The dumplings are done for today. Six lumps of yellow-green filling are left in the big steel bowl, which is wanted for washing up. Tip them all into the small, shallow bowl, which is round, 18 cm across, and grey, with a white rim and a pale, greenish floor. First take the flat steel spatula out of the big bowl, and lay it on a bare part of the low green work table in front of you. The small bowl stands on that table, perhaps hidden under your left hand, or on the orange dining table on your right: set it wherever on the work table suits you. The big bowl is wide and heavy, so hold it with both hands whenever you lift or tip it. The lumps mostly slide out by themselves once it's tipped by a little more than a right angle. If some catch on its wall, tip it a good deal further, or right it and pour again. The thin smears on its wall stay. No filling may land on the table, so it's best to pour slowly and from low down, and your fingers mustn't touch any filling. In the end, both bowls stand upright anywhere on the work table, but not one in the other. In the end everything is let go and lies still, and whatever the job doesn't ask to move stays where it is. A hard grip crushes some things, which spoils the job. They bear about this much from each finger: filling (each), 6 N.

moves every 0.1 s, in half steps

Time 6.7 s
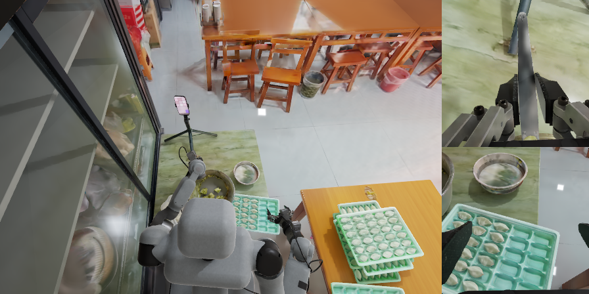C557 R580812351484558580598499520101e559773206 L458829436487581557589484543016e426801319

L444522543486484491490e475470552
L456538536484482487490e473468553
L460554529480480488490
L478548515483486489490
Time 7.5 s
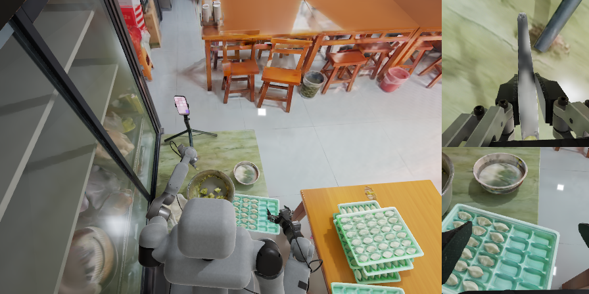C557 R580812351484558580598499520101e559773206 L448848444492594534573482566016e422792333

L500568504482482486490e503474535
L495558504484484487490e491472533
L484554504486488492490
L491552504486488492490
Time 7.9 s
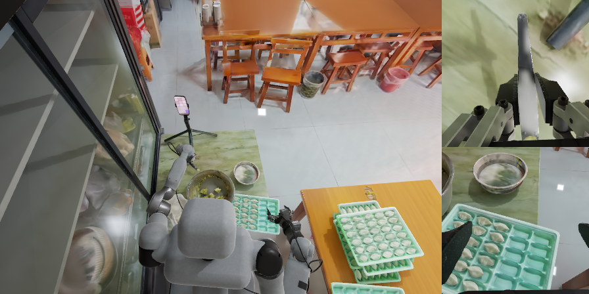C557 R580812351484558580598499520101e559773206 L447858445497597525565483574016e423788339

L498550501486488492490
L501536502492492495490e499478524
L501528502496496495490e489482517
L492524501498498501490
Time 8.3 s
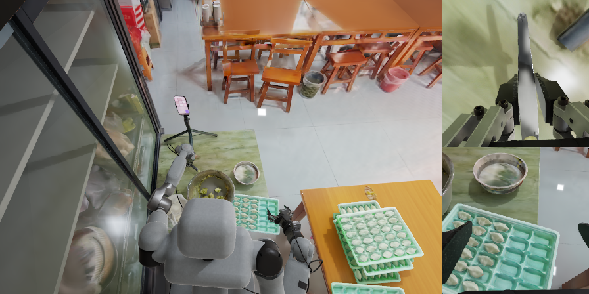C557 R580812351484558580598499520101e559773206 L447867445501598518559485579016e424784343

L495522498
L500520500498498501490
L504516500e496488512
L504514500e492488512
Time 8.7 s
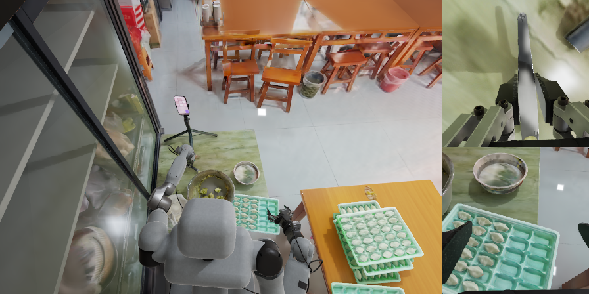C557 R580812351484558580598499520101e559773206 L447870445501599517558485580016e424783344

L494514502
L496516500
L500510500498500501518
L503504501500500500518
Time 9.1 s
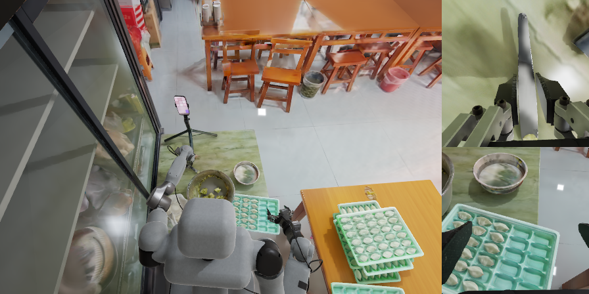C557 R580812351484558580598499520101e559773206 L446872445500599517558486580023e423782345

L505500502500500500515
L504500500500500500505
hold
hold
hold
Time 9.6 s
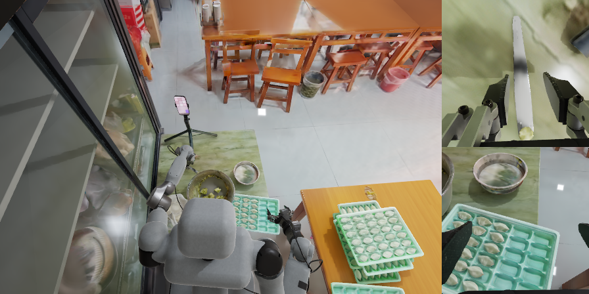C557 R580812351484558580598499520101e559773206 L447872445500599517558486580033e424782345

hold
hold
hold
hold
R487512505495500504460 L499472498500502500520
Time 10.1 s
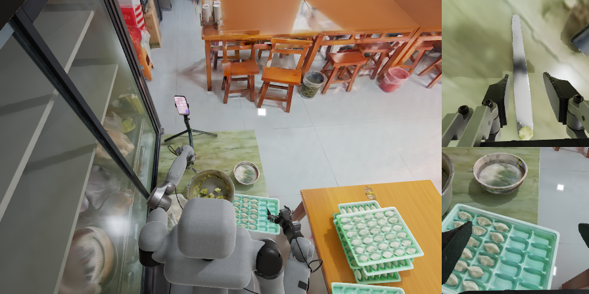C557 R580813351484559579598500520096e560773207 L447872444500599516558487580036e423782345

R475522512493500509460 L500442494500504500520
R457532523490500513464e546502514 L508430503504516505513
R450542526487500516483e559502520 L513434506504528509500
R451538517486498514494 L517460506502534512500e481478516
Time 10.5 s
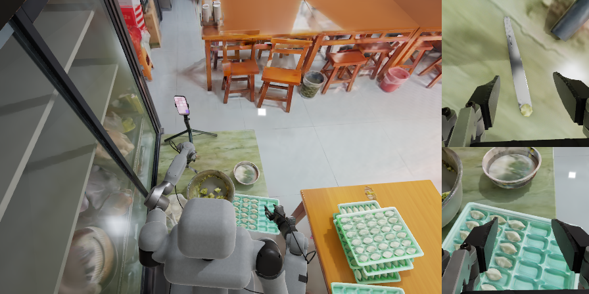C557 R572820355479563575598510519056e568774210 L449860444498599517570489571052e420781345

R465528514489500511500 L516482513503534514500e482472520
R469518514490500508500e556492517 L511500511502534516500
R471518513490500508500e594462515 L514506508501534514500
R470524505488498507500 L516506507501534513500
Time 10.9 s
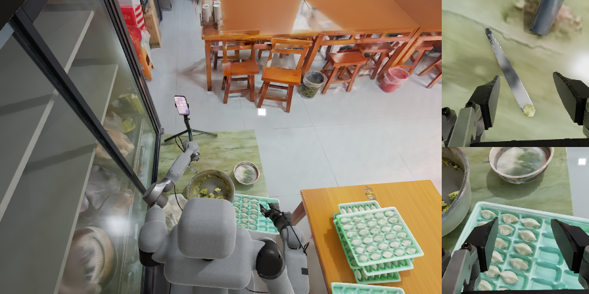C557 R565823358475567570597518517055e580772214 L452859446493598520586496551052e419777349

R470526505488500507500 L518506508501534513500e491470521
R471522507488500507500e589464536 L519506510503534514500e488464524
R471520507486500508500e589464543 L506504510503536518500
R472522506485500506500 L507506508502536516500
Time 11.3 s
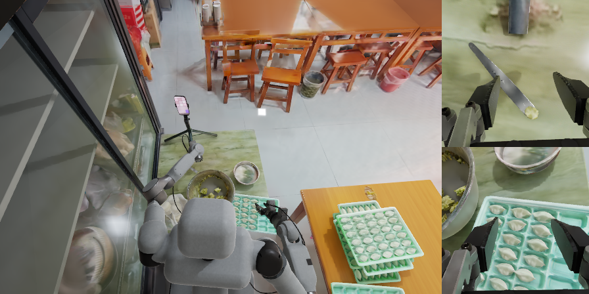C557 R560827360472571564596525514055e596766221 L456861448488597523596505527052e418772352

R471518509487500505500 L514506509501534514500
R472516511487502505500e559482552 L518506508501534513500e499464524
R473516508487502505500e558482555 L520504507501534513500e492442535
R473514508485502506500 L502500512502536516500
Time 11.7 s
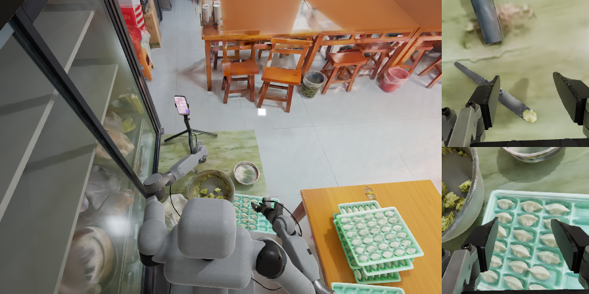C557 R554831362470576557595531509055e607764232 L462862449487595527599513502052e419764357

R474514510485502506500 L502502510502536516500
R473512513485502506500e540496564 L501502504499534515500
R472512511483504507500e539494567 L505498502498536516500
R473510513484504504500 L509492501497538514500e523410538
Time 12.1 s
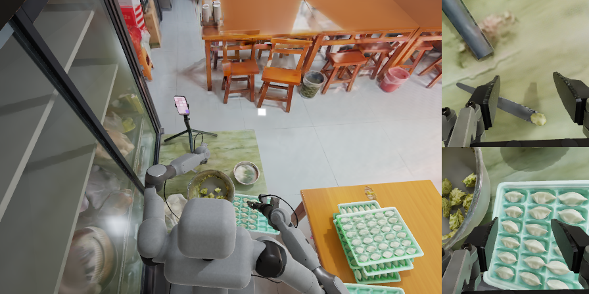C557 R548833363468581548593536501055e613764244 L464863449487595530595521477052e421750364

R471510513482504505500 L509488496494538511500
R466508513481504507500e520510574 L502484493493536509500
R471508513481504505500e518508574 L502482489490536508500
R471508513480506503500 L503482480487536505500
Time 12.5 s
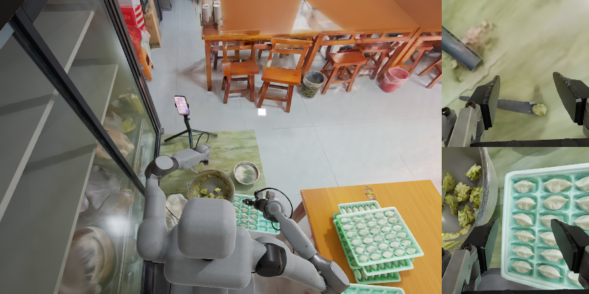C557 R541835365465586536591540491055e616768258 L467860447491596526584521451052e426734369

R472506515480506503500 L502476478487534505500
R465504516479506506500e504512576 L497472475486532501500
R470504516479506506500e510500582 L501472470482532498500
R478506515480506503500 L498468467480530497500
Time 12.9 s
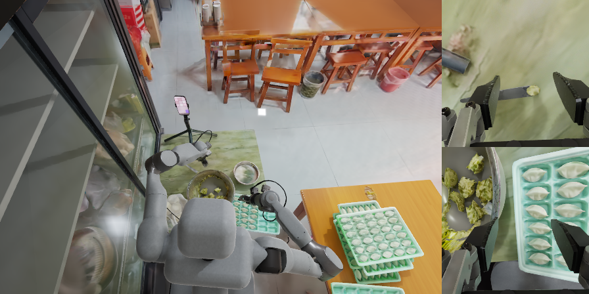C557 R535837366463590523589542480055e616772273 L469855440498599515570512430052e431721370

R473506515478506504500 L500466461477528496500
R468504512478506504500e493506571 L498464462476524494500
R472504517480506503500e500492571 L497462460476522492500
R481506512482506503500 L497462465476520494500e521474498
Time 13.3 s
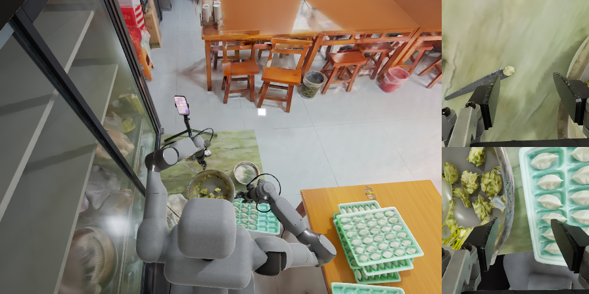C557 R528837368460591510586541470055e614773286 L470847430504600496556494417052e433714370

R483506511486506503500 L497468471481516495500e523480500
R484504508488504502500e503486542 L494474479486512497500
R491502505492502501500e514470535 L491486488491506499500
R500502506496500500500 L499488492493504498500
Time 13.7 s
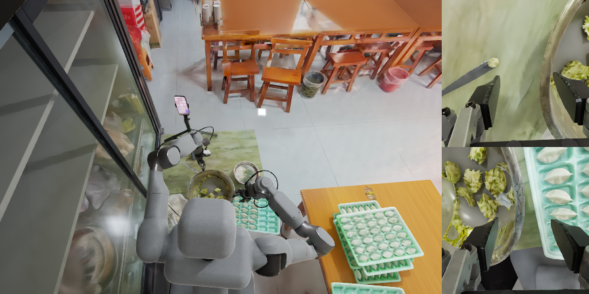C557 R525838369459591504585540465055e614772293 L469843426506599486549484414052e436712370

R495504504494502500500 L501488485490506497500
R493502503494502500500 L499488486490506497500
R493502503496502501500e508480521 L498490490493504498500
R495502504496502501500e512474521 L499494492495504498500
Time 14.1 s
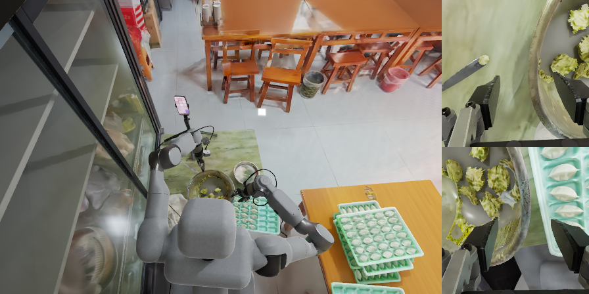C557 R524838369458591501584540463055e613771296 L469840423507598479545478413052e437712370

R503504501 L500494489495504498500
R499502503496502500500 L498494490493502498500
R496502501 L500494489493504498500
R495500504496502501500e504486516 L500496496
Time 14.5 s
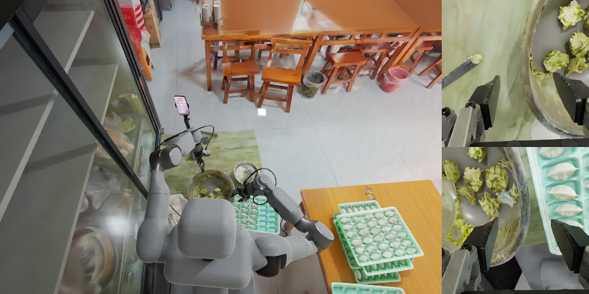C557 R523838369457591499583539461055e614769299 L469839421508597475542474413052e438712370

Re507484512
R506502504
R503502501
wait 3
R496516500 L500518494
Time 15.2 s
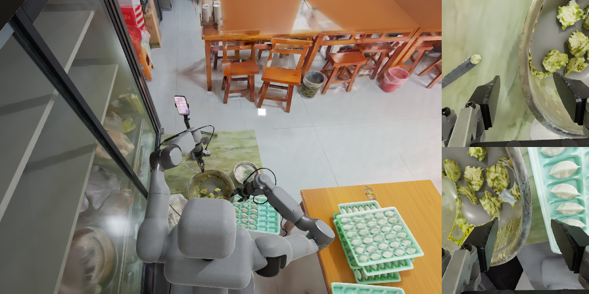C557 R523839370458591499583539460055e614768300 L469839421508597475542474413052e438713370

R487532499 L502534489
R477544492 L506548483
R476544492 L508548482
R481540495 L508542486
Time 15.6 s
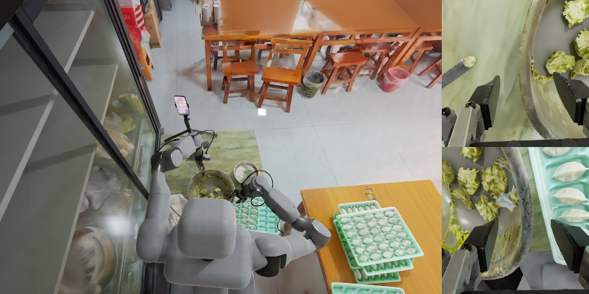C557 R520847370458591499583539460055e612771300 L469848418507597475542474413052e438717371

R488522496 L506522493
R490518495 L506518498
R489520498 L507518497
R488522496e497502508 L506522493
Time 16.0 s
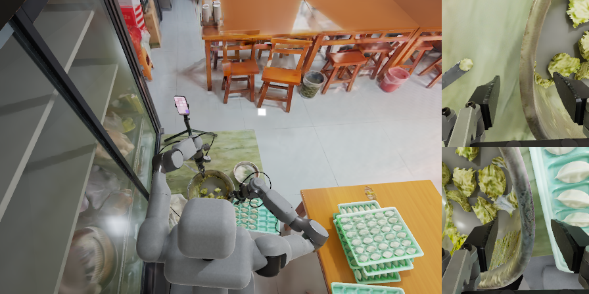C557 R518851369457590499583539460055e610773301 L470852417507597475542474413052e438720371

R490516497e497498510 L507516495
R494512500 L506514498
R492512501 L506512498
R491512499 L506512498
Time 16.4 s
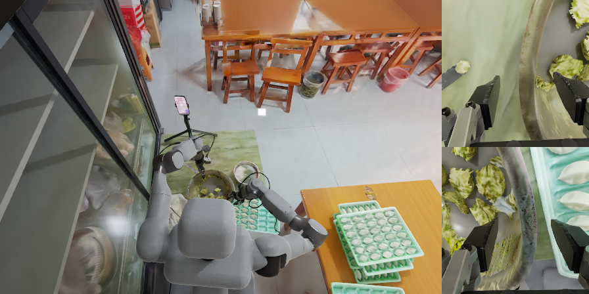C557 R517853369458591499583538460055e610774302 L470855417507596475542474413052e439722371

R490512497 L506512498
R492510497 L506510498e491512499
R494504496500498500460 L504504499499500498460e489508500
R497502497500498500460 L504500500499498498460
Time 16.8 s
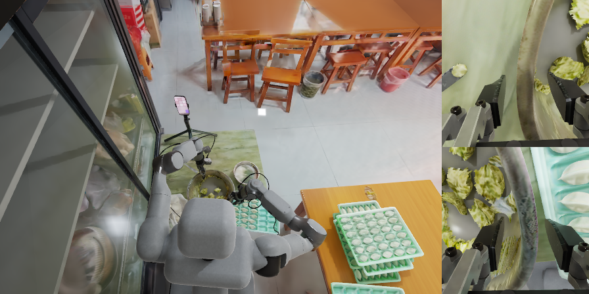C557 R516855369458591499583538460034e609774302 L471856416507596475542474413031e438724371

R495502498500500500460 L501500502502498499460
R496500500500500500476 L501500502502498499478
R496500500500500500487 L498502501500500500486
R496500500500500500487 L498502501500500500486
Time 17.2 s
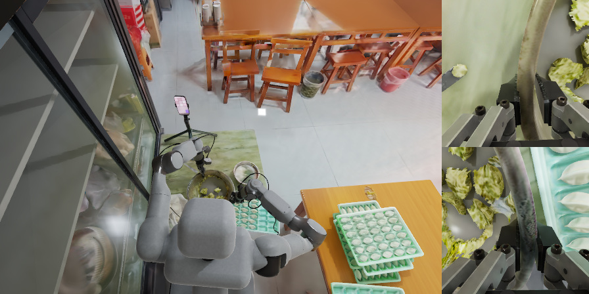C557 R516855369458591499584538460014e609774302 L471856416508596475542474413014e437724371

R497500499501500502487 L499502503500500500486
hold
hold
hold
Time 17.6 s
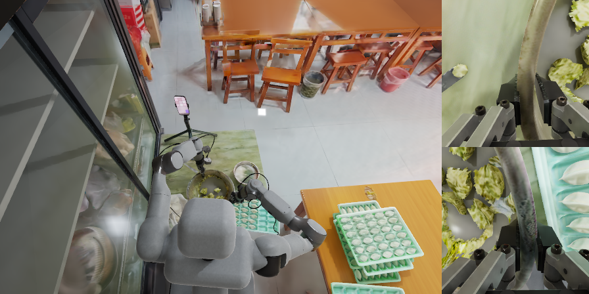C557 R516855369458591499583539460014e609774302 L471856416508596475542474413014e437724371

hold
R499490498 L500490500
R499480498 L500480500
R504458511503498497490 L500456506504498499490
R513440527507498495490 L501436514506496498490
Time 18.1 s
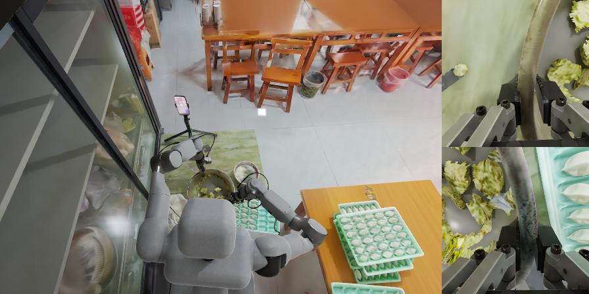C557 R515850368458591498584538462014e609773303 L471851417509597476542475413014e436719371

R522432558517494493490 L503424535512492493490
R532438578524492489490 L508424548520490490490
R534448581524492489490 L506434549522490489490
R532458578524492489490 L506446543520490490490
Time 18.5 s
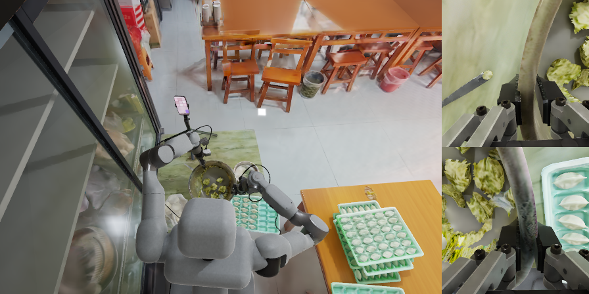C557 R520840381464593508589537473014e610769307 L474838426517598491547483413013e428708369

R528468562518492491490e509472522 L502462532514492492490
R526468563518494491490e509466524 L502464532514492492490
R534464571522492489490 L506460536518490491490
R529466564518494491490 L503462531516492492490
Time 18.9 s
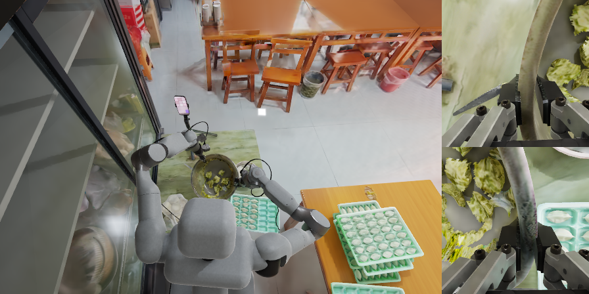C557 R525835392469593518593534483014e611765311 L475831434524597504551491415013e421703367

R528464562518494491490 L503462529514492492490e482470488
R531462569522494489490e508470521 L505460535516490492490e484468487
R525462565519494493490e510464520 L502464532517492493490
R528462562518494491490 L505468528514492492490
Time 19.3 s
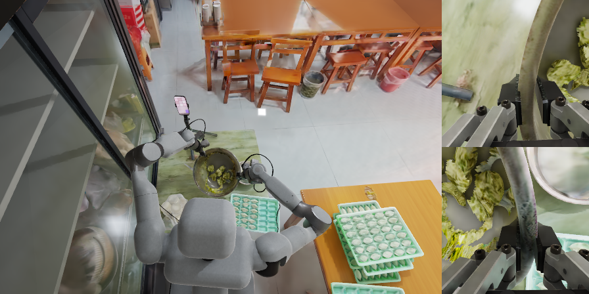C557 R529830403474593527595529493014e612760315 L477824441529594517556497417013e417698365

R533460569520494490490 L508466531516492492490
R531462563519494493490 L507468529515492494490
R533462564519494493490e512458515 L511470528515492494490
R538458569520494490490e514450518 L515468533516492492490
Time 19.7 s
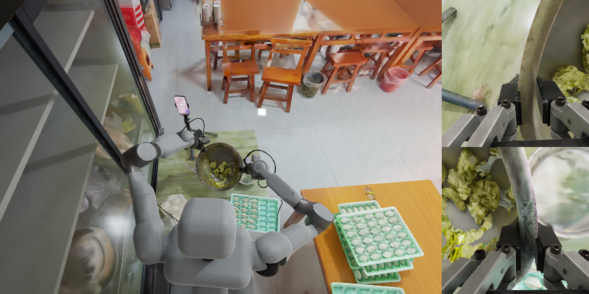C557 R534825414477590536597524502013e613756317 L480818448533589530561504421013e414697363

R537458563518496491490 L515472528514492492490
R538462560517496493490 L519476527512492493490
R544464564519496493490 L524476529514492492490
R543464561517496493490e512458508 L523478525512494493490
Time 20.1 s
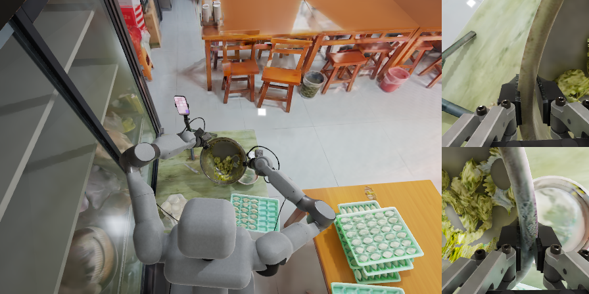C557 R540821423480587544598518509013e614753318 L484813454536584540565508425013e413697363

R546466557515496494490e514450509 L527482526510494494490
R557464564516496492490 L535482529512494493490
R552468557514498492490 L534486526510494494490
R555470554515498494490 L538488526509496495490
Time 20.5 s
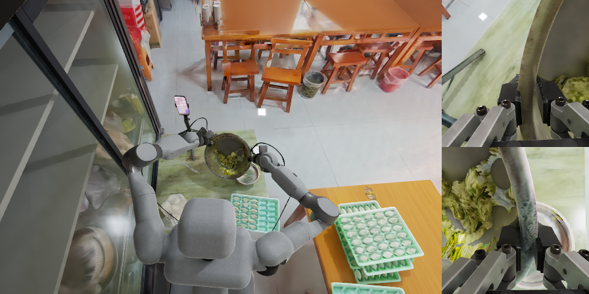C557 R548818432481584550598513515013e616746319 L490810460537579549569512429013e414699364

R560472556515498494490e511462500 L546490529510496494490
R558472550511500496490e510456505 L542490526509496495490e513528510
R561474552511500496490 L544492526507496495490e513532510
R566476554513498495490 L551494527509494495490
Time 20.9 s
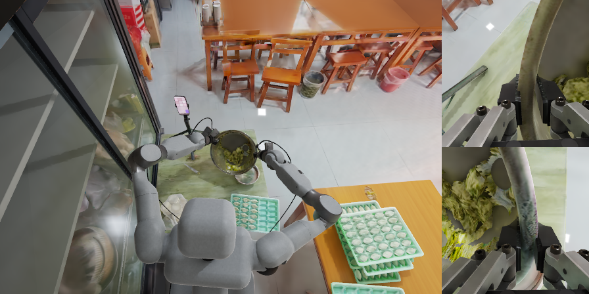C557 R559816442482581556598508520013e617740320 L500808467539573556572514432013e418704366

R563478546511500496490 L548496524507496495490
R563476546512500498490e506466504 L548496524507496495490
R565474552514500497490e503464507 L552494529509496496490
R566474547511500496490 L551496525507496497490e523542510
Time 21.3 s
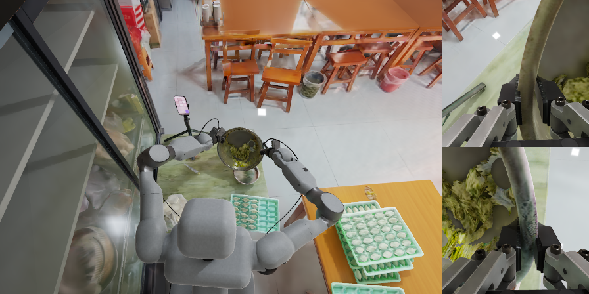C557 R571815449483578560597504522013e618736320 L511808472539569561574516435013e426709369

R561476547511500496490 L549498526507496495490e521548509
R560476550511498496490 L547498527506496493490
R557474547512498498490 L542496526505496496490
R536474533508502499490e497476510 L524494518
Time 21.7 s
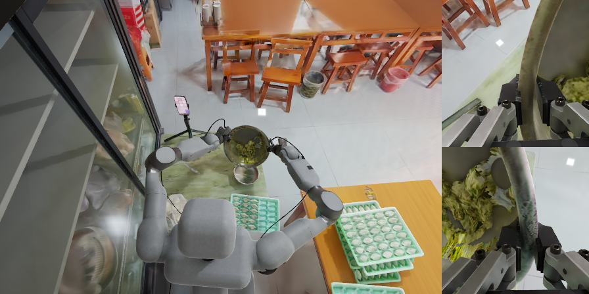C557 R581815455483576563597501525014e617735322 L520808476540565565576516437013e431717370

R529476530508502499490e497474510 L518496514504496499490e505530502
R529474532509498496490 L517496517504496499490e505536502
R529476530508500499490 L520498514503496497490
R523476527506500500490 L514496514
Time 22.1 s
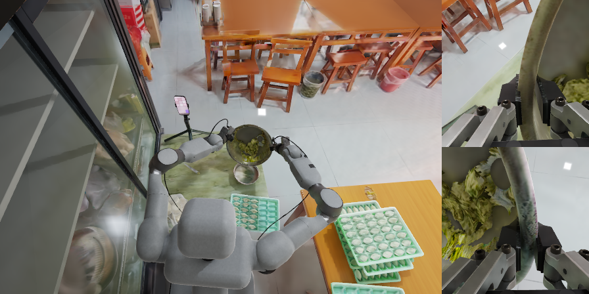C557 R586814458484574565597499525014e616732323 L525808478539563567577517439013e434722371

R520476524506500500490 L510496513
R517478521506500500490 L506496510502498499490
R514478520506500500490 L505496509e497522499
R514478520506502500490e497480508 L505496509e496526500
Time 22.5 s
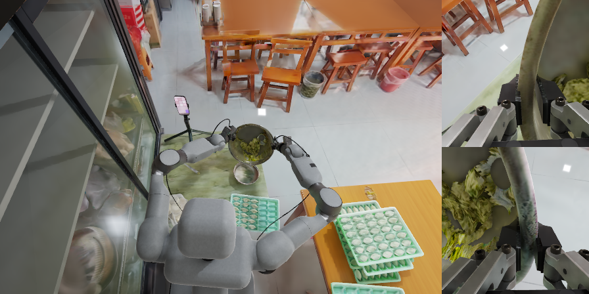C557 R588814460484574565597498526014e616732324 L527808479539562568577518439013e435724371

R512476521506502500490e497478508 L504498509501498497490
R512476521506500500490 L504496509
R511476517506500500490 L503496507
R508478516 L500496504
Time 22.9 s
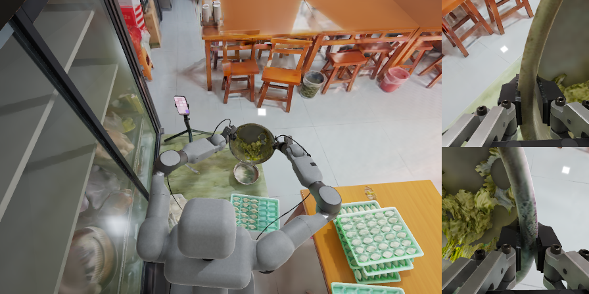C557 R590814461484573566596497526014e615730325 L528808480539561569578518440013e436727371

R505478513 L495496504
R505478513 L495496504
R505478513 L497496503
R505478513 L497496503
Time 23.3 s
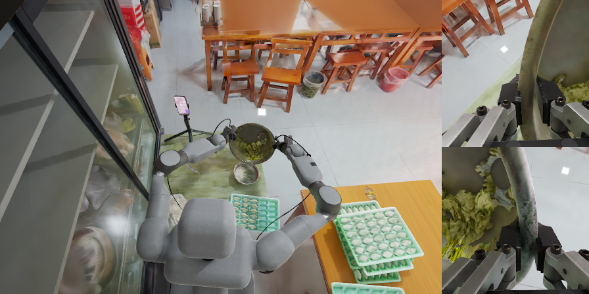C557 R590813461484573566596497526014e615730325 L529807481539561569578517440013e436727371

R502482512 L496498501
R503486507 L496502501
R503488507 L496504500
R502490506 L496504500
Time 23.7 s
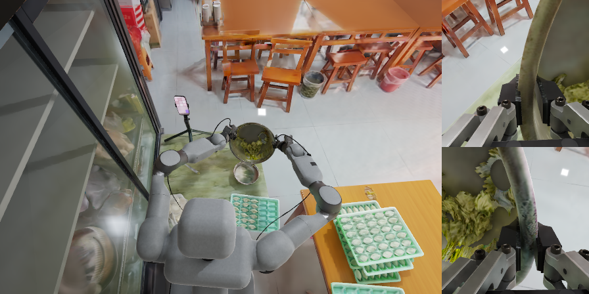C557 R590812462484572567596497526014e615730325 L529807481540561569578517440013e436726371

R501492504 L496504500
R501496502 L496504500
L497504499
L498502501
L498502501
hold
R499498492506500500490 L496500491507500497490
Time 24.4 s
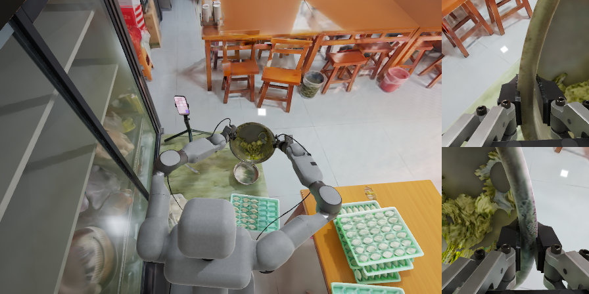C557 R590811463484571569597496526014e616730324 L528806481540560569578518440013e435726371

R495496482512500498490 L493496481514500497490
R492504469513500495490 L491502467516500496490
R492506462517500493490 L490500463518500495490
R492506462516500496490 L493498464516500496490e457526493
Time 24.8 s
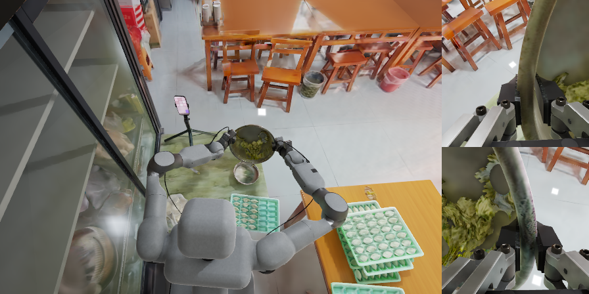C557 R589808459486562577596490525014e620730317 L527805475541549577578523443014e428728370

R492508462514498497490 L493496466514500497490e460530492
R492504469513498495490 L493494471513498495490
R492506469513500495490 L494492472515500494490
R492508469511500496490 L492490475515500494490
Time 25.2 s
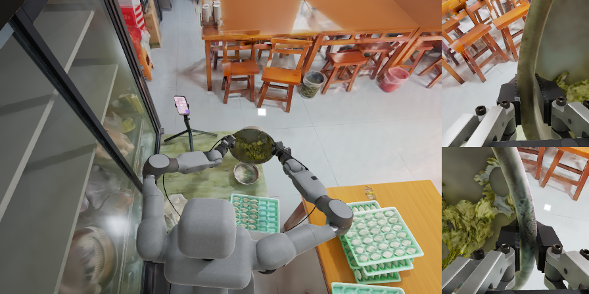C557 R588806454488552584596485523015e624731310 L525803470542539582579528446014e422732369

R493512466509500496490 L494494474513500495490
R494510468511500496490 L497490475514500497490
R493512466511500496490 L494490474513500495490
R493512466511498496490 L494490474513500495490e479526491
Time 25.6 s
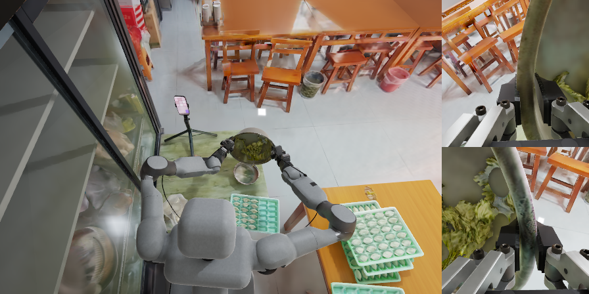C557 R587804449489543590596480521015e625732305 L524802465543529585579532448014e419734368

R493514466511498496490 L494490474513500495490e479528491
R493512466511500496490 L495490476512498493490
R493512466509500496490 L495488476513498495490
R493516464509500496490 L494488474513500495490
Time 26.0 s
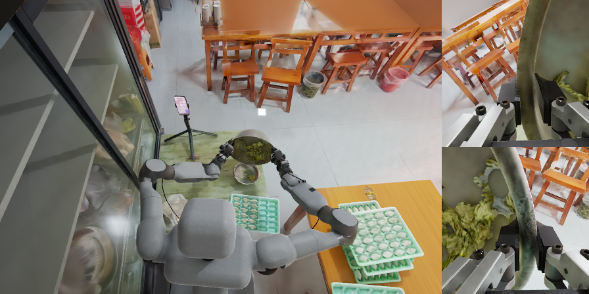C557 R586802445490533594595476519015e627733301 L523800459544519588580535452014e417739366

R491516465511500496490e503516480 L493488477513500495490
R493518464509500496490e503518480 L494490474513500495490
R493516466509500496490 L497488475515500494490e490528491
R493516466511500496490 L495490476514500492490e490530491
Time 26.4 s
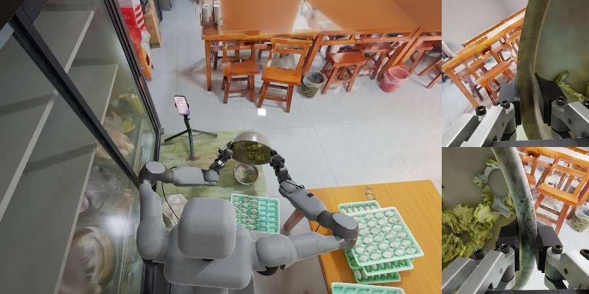C557 R584801440490523597594472516015e627735298 L522799454544508589581539456014e415743365

R495518465509500496490 L496492474512500493490
R495520465509500496490 L496492474513500495490
R495518465510502494490 L497492475513500495490
R495522465509502495490 L496496474512500493490
